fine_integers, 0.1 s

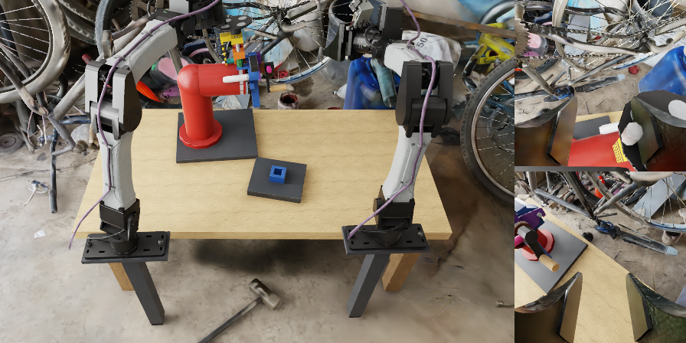R 489 -237 709, 71 66 -26, 62 -75 -20, 50. L 527 106 799, 94 -24 -26, -19 -96 19, 61. Camera -578 26 1402, 66 -3 -75, -4 -100 0
48947,-23704,70923,-20528,-5620,-14459,5000,52659,10635,79935,22924,-541,17218,6088

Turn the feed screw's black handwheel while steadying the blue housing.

48204,-21025,71360,-20593,-8827,-16571,4961,52715,12104,79737,23399,-578,17427,6031
